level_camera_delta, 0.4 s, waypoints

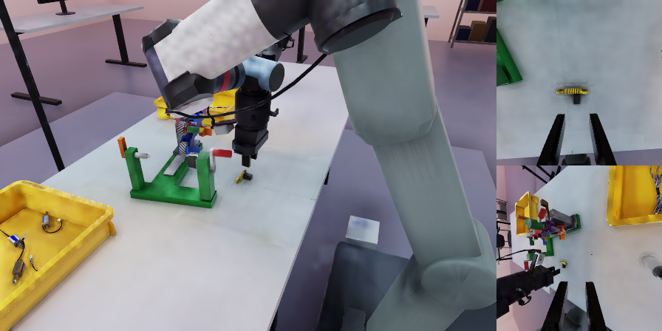R 20 331 1020, -44 79 -43, 30 58 76, 22. L 1 475 764, -5 100 3, 42 -1 91, 32. Camera 538, 0 54 84, 100 1 0

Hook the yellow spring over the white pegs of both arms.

R500500500500500500499 L497548500498500499495
